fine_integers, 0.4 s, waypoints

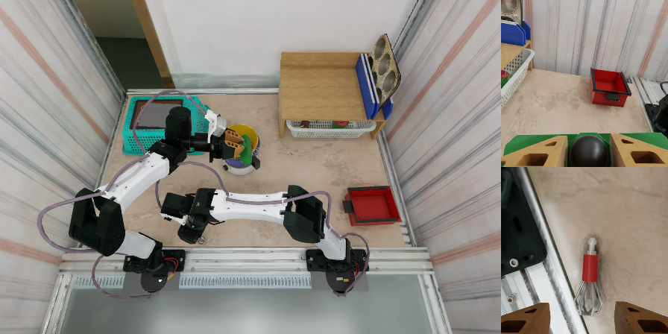R 79 171 91, -2 33 -95, 93 -35 -14, 35. L 283 11 280, 1 -99 -14, -98 -4 17, 22. Camera -168 -28 960, 48 1 -88, 0 -100 -1
7863,17141,9150,-23551,-15997,-2458,3499,28255,1087,28043,14056,-11670,10271,2191

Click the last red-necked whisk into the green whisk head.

7677,16053,7761,-23943,-16582,-2049,3368,28236,1085,28067,14102,-11654,10304,0
